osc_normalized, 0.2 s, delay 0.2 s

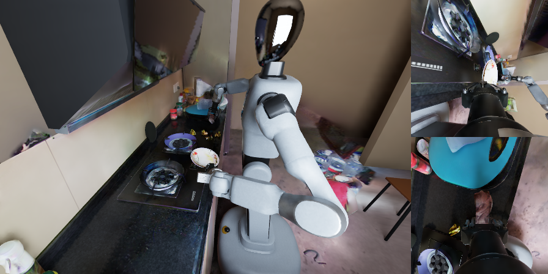R 332 -647 87, 22 -2 -98, -95 -23 -20, 46. L 268 53 95, 35 -84 -42, -7 -47 88, 4. Camera 147 849 728, 14 -87 -48, -99 -16 0

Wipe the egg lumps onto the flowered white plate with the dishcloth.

[0.000, 0.000, 0.000, 0.000, 0.000, 0.000, 0.98, 0.061, -0.307, -0.033, -0.092, 0.072, 0.021, 1.00]
